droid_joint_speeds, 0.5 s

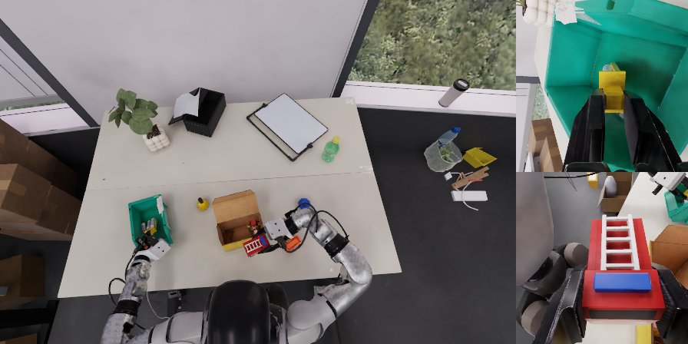R joints -69 -69 55 -7 63 10 77, 209 -35 202, -37 83 -42, 92 40 -3, 40. L joints 22 71 6 -8 -3 9 -6, 276 350 64, 84 13 -53, -44 -42 -79, 15. Camera 69 -32 1002, 43 -1 -90, -2 -100 0

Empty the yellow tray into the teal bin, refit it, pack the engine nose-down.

[0.00, 0.00, 0.00, 0.00, 0.00, 0.00, 0.00, 1.00, -0.29, -0.63, 0.51, -0.11, -1.27, 0.77, 0.11, 1.00]
